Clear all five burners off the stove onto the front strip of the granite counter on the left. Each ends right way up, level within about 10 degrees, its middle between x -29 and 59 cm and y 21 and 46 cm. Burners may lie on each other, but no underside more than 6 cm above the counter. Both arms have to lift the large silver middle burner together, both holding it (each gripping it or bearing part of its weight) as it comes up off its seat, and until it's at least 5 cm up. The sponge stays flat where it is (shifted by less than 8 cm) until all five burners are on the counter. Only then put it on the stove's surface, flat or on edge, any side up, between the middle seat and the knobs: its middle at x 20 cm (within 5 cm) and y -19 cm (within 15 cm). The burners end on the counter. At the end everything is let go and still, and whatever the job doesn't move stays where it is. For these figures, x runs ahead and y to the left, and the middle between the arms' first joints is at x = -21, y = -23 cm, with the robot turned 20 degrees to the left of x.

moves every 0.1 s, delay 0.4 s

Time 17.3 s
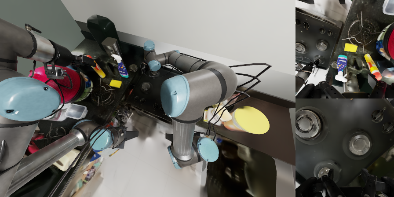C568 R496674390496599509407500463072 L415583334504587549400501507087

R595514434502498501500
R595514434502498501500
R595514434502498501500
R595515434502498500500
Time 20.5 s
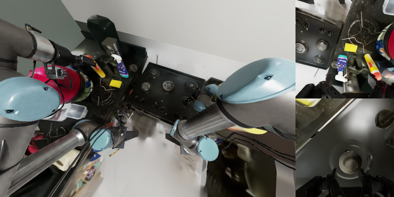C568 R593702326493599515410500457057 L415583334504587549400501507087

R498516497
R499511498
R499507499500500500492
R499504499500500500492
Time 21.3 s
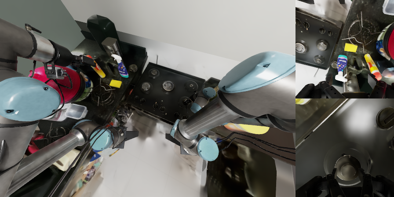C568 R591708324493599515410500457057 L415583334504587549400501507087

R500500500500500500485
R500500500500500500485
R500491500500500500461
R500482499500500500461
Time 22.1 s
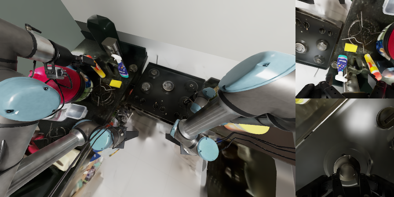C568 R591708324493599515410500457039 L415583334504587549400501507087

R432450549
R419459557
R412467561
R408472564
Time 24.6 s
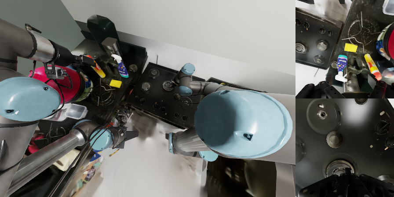C568 R551682352493599515410500457000 L415583334504587549400501507087

R546550474499499499533
R542554476500499499529
R530549482500500499517
R520543487500500499512
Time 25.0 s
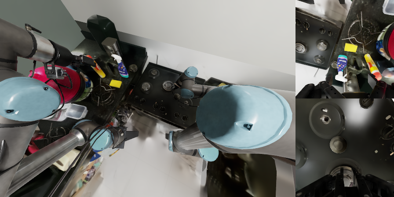C568 R558686349493599515410500457025 L415583334504587549400501507087

R512530492
R506519495
R503511497
R502506498
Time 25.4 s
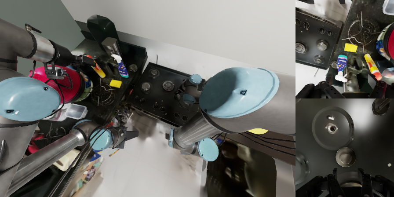C568 R568698343494599515410501456055 L415583334504587549400501507087

R501504499
R501502499
hold
hold
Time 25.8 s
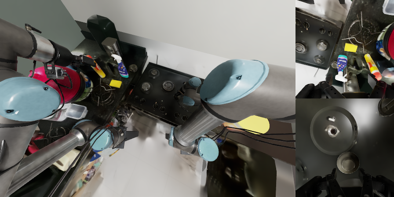C568 R570704342494599515410501456058 L415583334504587549400501507087

hold
hold
R499505499
R498510499
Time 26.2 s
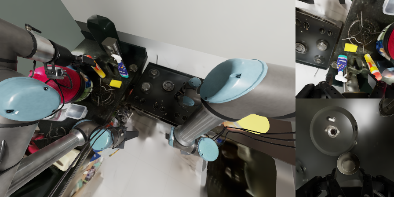C568 R571704342495599514410501456058 L415583334504587549400501507087

R498515499
R498518499
R498519499
R498519499
R498514500
R499510500
R499505500500500501491
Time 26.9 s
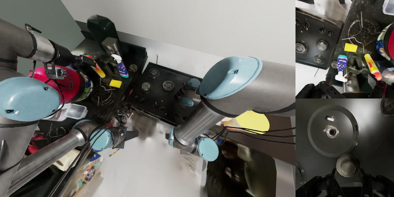C568 R571708341495599514410501456058 L415583334504587549400501507087

R499502500500500501491
R499500500500500501466
R499499500500500500466
R499499500500500500474
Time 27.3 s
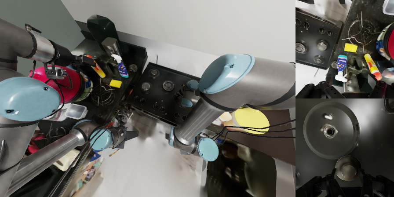C568 R570711341495599514410501456058 L415583334504587549400501507087

R499499500500500500475
R500499500500500500485
R500499500500500500485
R500491500500500500461
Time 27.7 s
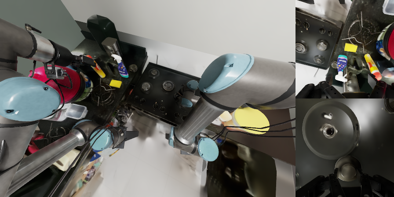C568 R570712341494599514410501456044 L415583334504587549400501507087

R500483500500500500461
R495464504500500500461
R491447507
R473439519
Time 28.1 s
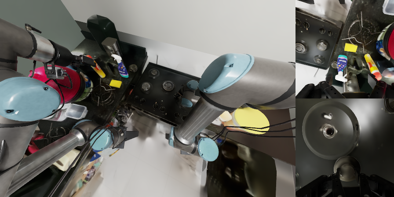C568 R570712341494599514410501456039 L415583334504587549400501507087

R457436530
R440444542
R428452550
R420460555
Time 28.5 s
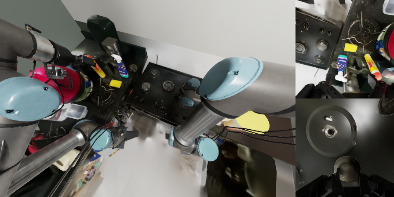C568 R569705342494599514410500456039 L415583334504587549400501507087

R415465557
R412468558501500500490
R411470559
R410471559
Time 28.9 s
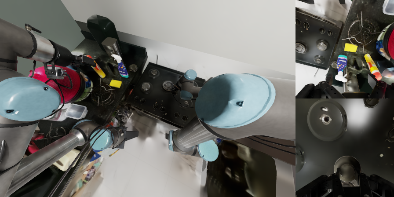C568 R557691350494599514410500456039 L415583334504587549400501507087

R410471559
R410472559501500501490
R410472559
R410473559
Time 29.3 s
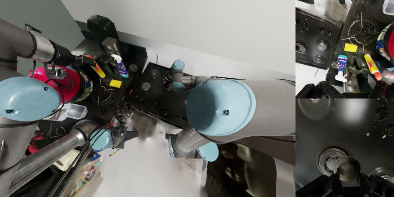C568 R536683364494599514410501456039 L415583334504587549400501507087

R410473559
R409475558
R408478558
R406481556
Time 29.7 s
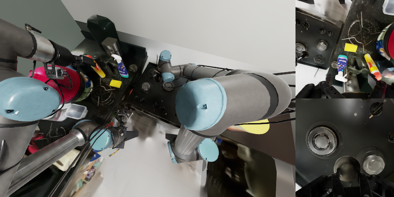C568 R514677378493599515410500456039 L415583334504587549400501507087

R405484556
R404489554
R403492553
R406499549
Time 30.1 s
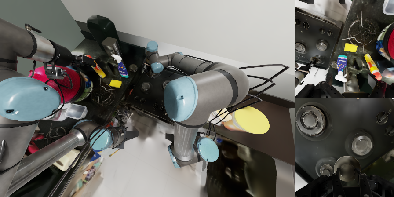C568 R493670392493599515410500456039 L415583334504587549400501507087

R410505546
R429515534
R448524524
R468524514
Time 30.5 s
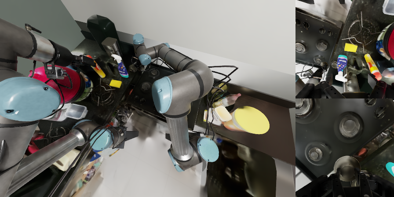C568 R470667406493599515410500456039 L415583334504587549400501507087

R482522508
R490516504
R495510502
R497506502
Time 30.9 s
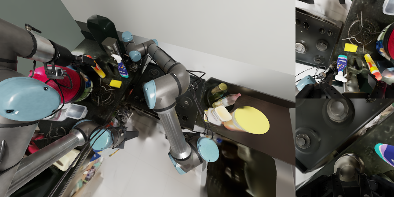C568 R452670415493599515410500456039 L415583334504587549400501507087

R498503501
R499502501
R500502500
R500502499
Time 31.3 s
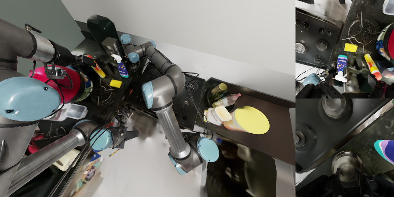C568 R449674416493599515410500456039 L415583334504587549400501507087

R500502499
R500502499
R500502499500500500515
R500502499500500500515
R502493498500500500515 L508503502499498500500
R503485497500500500515 L515506504499497500500
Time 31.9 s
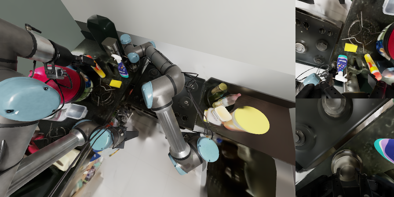C568 R448674416493599516410500456039 L415583334504587549400501507087

R517473490500500500512 L534514508497493500500
R530460485 L550522512495490500500
R553465474501499501500 L568531517493486499500
R572475466501498501500 L581537520492483499500
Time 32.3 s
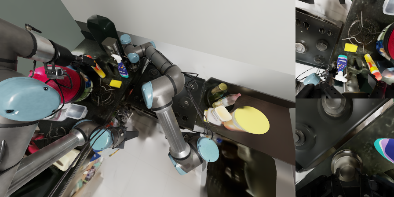C568 R448674416493598516410500456048 L415583335504587549400501507087

R585488459503496503500 L589543522492481499500
R594499455504493504500 L594546523492479499500
R597509454505491505506 L595549524492479499500
R599516453506488506506 L594552525492478499500
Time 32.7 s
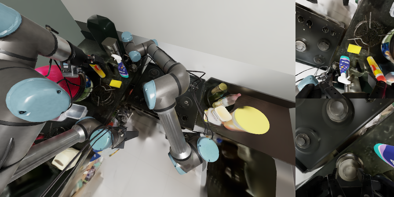C568 R454668413493598516410500456054 L426588338501589545400502499087

R598522454508486507509 L593556526493478499500
R598527455509484509509 L591559527493478498500
R597530456510482510508 L589563528494478498500
R596532456511480510507 L586566528494477498500
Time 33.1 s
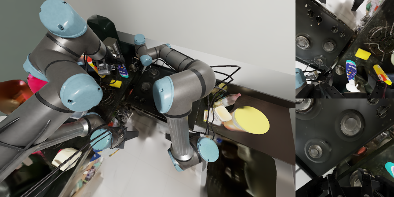C568 R476667404489598518413499451054 L447599344495592538402502482087

R596534457511480510509 L584569529494477498500
R595534457512479511508 L581572529494477498500
R595535458512479511509 L578575530495477497500
R594535458512479511508 L576578530495477497500
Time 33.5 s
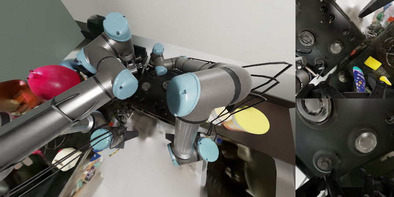C568 R499674394480595522420496440063 L469613350490594531407502464087

R594535458512479511508 L573580531496477497500
R594535458512480511508 L571582531496477497500
R589533460512481510507 L569583531497477497500
R584532462511482510507 L568584531497477497500
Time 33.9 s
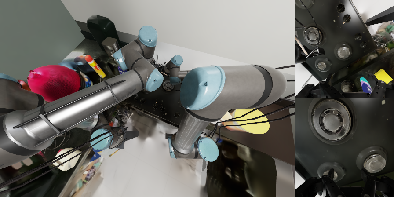C568 R523683384467591525432495427071 L488630358486596524415501447087

R569527469509486508505 L568585531497477497495
R555521474507488507505 L568586531497477497495
R537514483505492504500 L566588530497478497495
R522508489503495503500 L564589530497478497490
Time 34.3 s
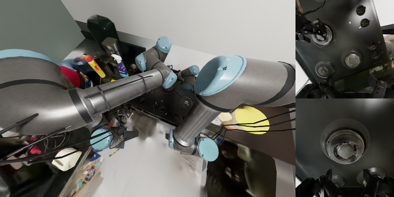C568 R545692375455585527446497416079 L505649366484597518427501432087

R512504494501498502500 L556588526497481497500
R506502496 L549586523498484498500
R503500497 L535573516498488498500
R501500498 L523561511499492499500
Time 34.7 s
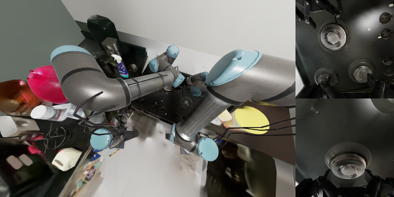C568 R561698368447580527456500410084 L523672374484598512443501418082

L514542506499495499500
L507526503
L504514502
L502507501
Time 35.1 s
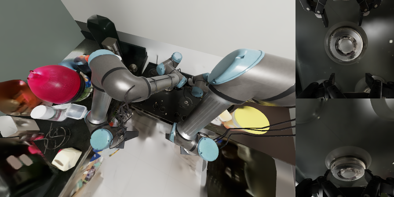C568 R562699368446580526456500410084 L533689379484598508453500411077

L501503501
hold
hold
hold
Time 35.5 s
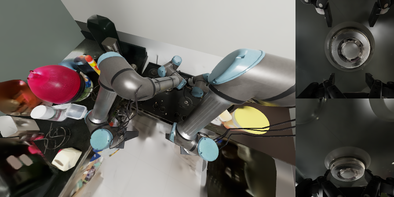C568 R562699367445579526456499410084 L536697380484598507456500410077

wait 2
R499506500 L498506499
R498512499 L497511499
R498521498 L495520499
R497529497 L493527498
R497530497 L494528498
R497530497 L496527498
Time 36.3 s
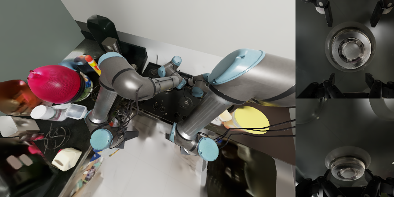C568 R562699367445580527456500410084 L536698380485599507457500410077

R497527498 L497524498
R498524498 L498522499
R497518499 L500516498
R496512500 L502511497
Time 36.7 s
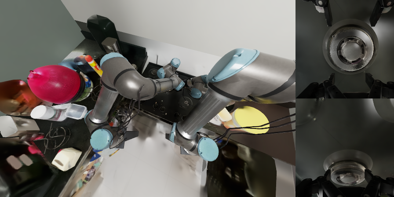C568 R561704367446580527456500410084 L535703380485599507457500410077

R495507502 L503507497
R495504502 L505504496
R495503502 L505502496
R496502502 L506501496
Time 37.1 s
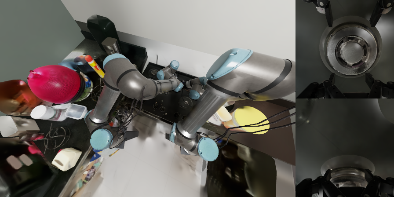C568 R561709367445580527456500410084 L535708380485599507457500410077

R497502501 L504500497
R498502501 L503500497
R499502500 L502500498
R499502500 L501500498
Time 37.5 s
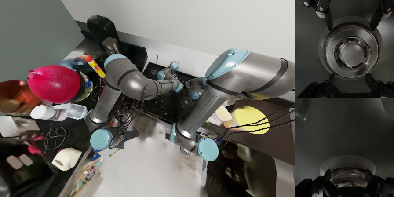C568 R560710367445580527456500410084 L535709380485599507457500410077

hold
hold
hold
L500500500
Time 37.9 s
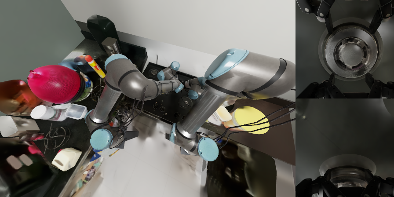C568 R559710368445580527456500410084 L536709379485599507457500410077

R499501500 L501500500
hold
R499500501 L502500499
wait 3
L502500499
L502500499
L502500499
L502500499
L502501499
L502501499
L502501499
R499499501501500500492 L502500499
R499499501501500500492 L502500499
R499499501501500500486 L502500499500500500492
R499499500500500500485 L502500499500500500492
R499495500500500500464 L502496498500500500470
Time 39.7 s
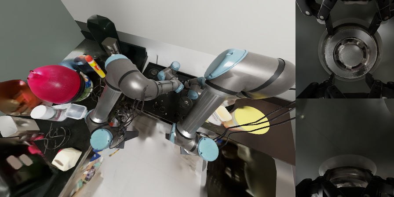C568 R559711368445580526456499410085 L536709379484598507457500410077

R499491500500500500464 L502492498500500500470
R499480500500500500464 L503481498500501500472
R499469500 L503470498500501500473
R498452501 L503453499500501499476
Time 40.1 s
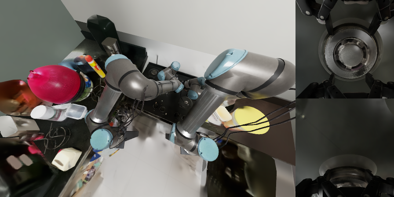C568 R559711368446580527456500410084 L536709379484598508457500410076

R497438502 L503440499500501499479
R488431513 L494432510500500499479
R479427524 L485428521500500499479
R466438540 L472439538
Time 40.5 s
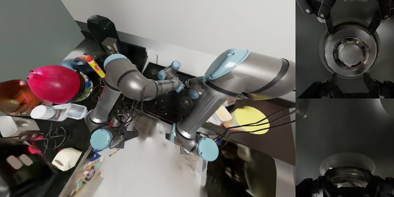C568 R559708368446580526456499410083 L536706379483598508457500410069

R455450553 L461451551
R447462563 L453464560
R442471568 L448472566
R439477571 L445478568
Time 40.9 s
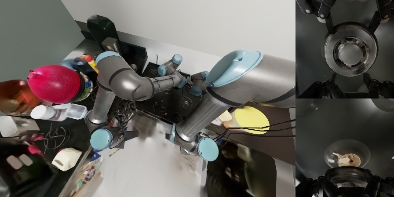C568 R557693370446580526456499410083 L534692381483598508457500410068

R438480572 L444482569
R437481573 L443484570
R437481573 L443484570
R435482572 L441486569
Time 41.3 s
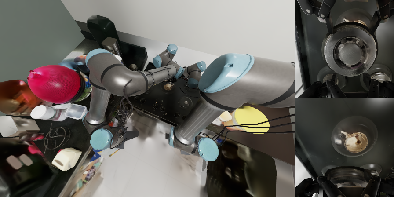C568 R544683386446580526456500410082 L521681397483598508457500410068

R434483571 L439487568
R430485568 L436489565
R428486565500499500490 L433491562498501499490
R424489561 L430494558
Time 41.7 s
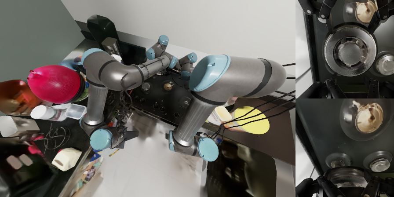C568 R531680401446580526456500410082 L508677412484598508457500410067

R422490558500499499490 L427496554498501498490
R419493553 L424500549498501497490
R416495550500500498490 L422502546498500497490
R414497546 L420504542498500497490
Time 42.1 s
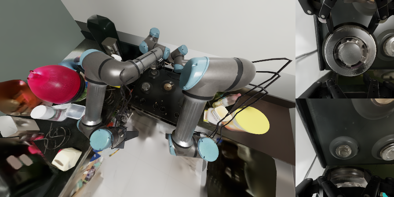C568 R515677417446580526456499410082 L492674429484598508457500410067

R413498544500500498490 L419506539498500497490
R418503539 L424511534498501497490
R424508535500500498490 L430516531498501497490
R442515527 L448523522498501497490
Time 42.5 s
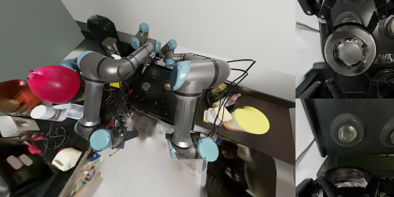C568 R496676430447581525456499410082 L473673442485599508457500410065

R457521519 L464529515498501498490
R473520512 L480528507
R485517508 L491525503
R491511505 L497518500
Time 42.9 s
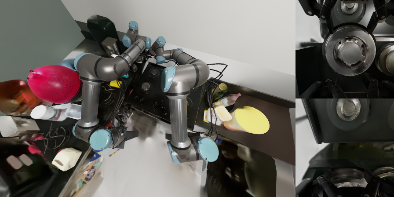C568 R477678439448582524456499410082 L454675451487599507457501410065

R495504504 L501512498
R497500503 L503508497
R497499502 L503507496
R500500500 L500500500500500500490
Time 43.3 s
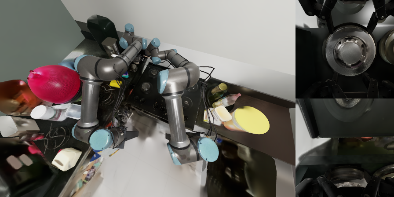C568 R469683442449583524456499410082 L446681454487599507457501410065

hold
R503499496 L497499504
R506497492 L495499508
R509495489 L492498511
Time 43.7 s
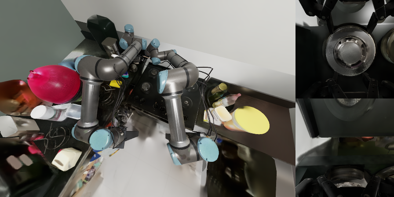C568 R469684443449583524456500410082 L446682455488599507457501410065

R508490489 L492499511500500500487
R504490492499500500471 L494500508500500500494
R501492494499500500486 L497500504
R501492495 L498499502
